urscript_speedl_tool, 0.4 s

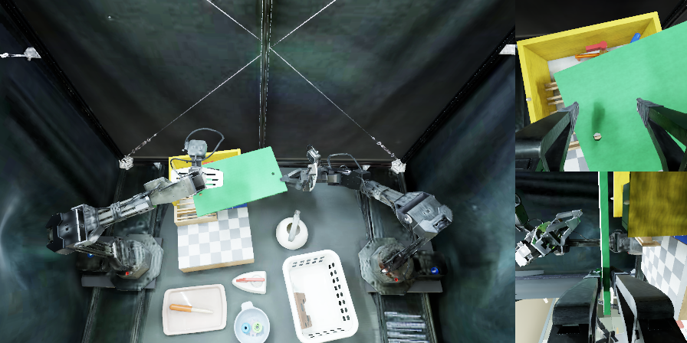R 88 991 457, -100 0 -2, 0 100 0, 7. L -172 931 445, 2 82 57, 100 0 -4, 59. Camera 1244, 0 90 44, 100 0 0

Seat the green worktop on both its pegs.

speedl(in_tool([0.014, 0.000, 0.118, 0.01, 0.16, 0.00]), a=5) # right
rq_move(255) # right
speedl(in_tool([0.000, 0.000, 0.000, 0.00, 0.00, 0.00]), a=5) # left
rq_move(1) # left
